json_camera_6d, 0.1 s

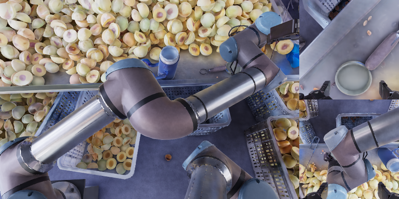R 341 -152 451, -5 -8 100, -100 2 -5, 88. L 418 -172 870, 12 24 96, -75 -61 24, 88. Camera 760, 3 -40 -92
{"right": {"position": [0.341, -0.152, 0.451], "rotation": [0.017, 0.997, 0.079, -0.998, 0.021, -0.052], "gripper": 0.088}, "left": {"position": [0.418, -0.172, 0.870], "rotation": [-0.647, 0.755, -0.106, -0.753, -0.611, 0.245], "gripper": 0.088}}

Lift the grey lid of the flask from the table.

{"right": {"position": [0.341, -0.152, 0.450], "rotation": [0.017, 0.997, 0.079, -0.998, 0.021, -0.052], "gripper": 0.088}, "left": {"position": [0.423, -0.168, 0.887], "rotation": [-0.646, 0.756, -0.105, -0.753, -0.610, 0.245], "gripper": 0.088}}
